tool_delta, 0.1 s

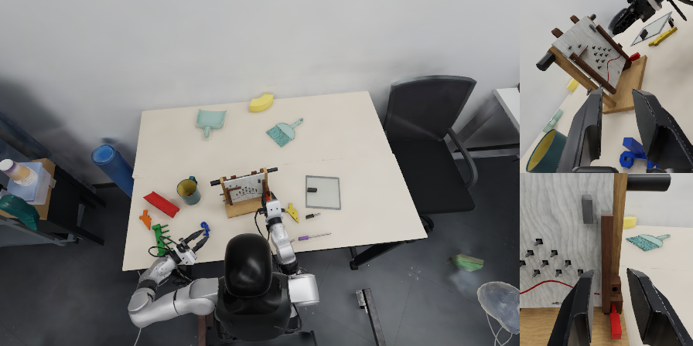R 7 976 442, -24 7 97, 97 0 24, 27. L -218 979 285, 75 2 66, 46 69 -56, 25. Camera 1110, -2 88 48, 100 2 0

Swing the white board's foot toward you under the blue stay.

R500500500500500500501 L497493497485501516501
